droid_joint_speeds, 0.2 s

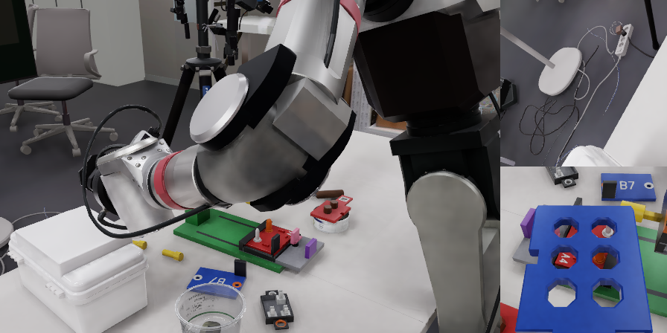R joints -48 -59 51 -75 55 -71 -21, 287 -151 197, -31 76 -58, 93 38 0, 30. L joints 2 49 -8 -96 -36 -16 61, 386 316 214, 84 -41 -36, -54 -52 -67, 77. Camera -308 795 590, 56 -73 -39, -79 -61 0

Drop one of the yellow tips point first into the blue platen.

[0.00, 0.00, 0.00, 0.00, 0.00, 0.00, 0.00, 0.79, 0.46, 0.09, 0.59, -0.04, -0.38, -0.84, 0.65, 0.11]
